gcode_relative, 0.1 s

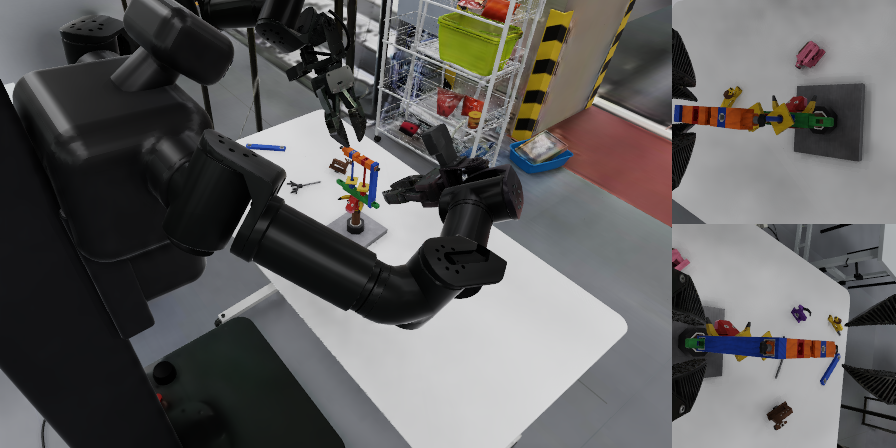R 471 -81 209, -12 83 -55, 99 16 3, 28. L 455 37 289, 3 -53 -85, 99 15 -6, 38. Camera -163 -689 924, 45 57 -69, 79 -61 1

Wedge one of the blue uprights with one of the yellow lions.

T1 G91 G1 X-1.3 Y-13.4 Z-10.5 A-5.2 B-3.3 C3.9 S29.2
T2 G91 G1 X-4.5 Y9.1 Z-5.5 A-3.4 B5.2 C3.9 S79.1
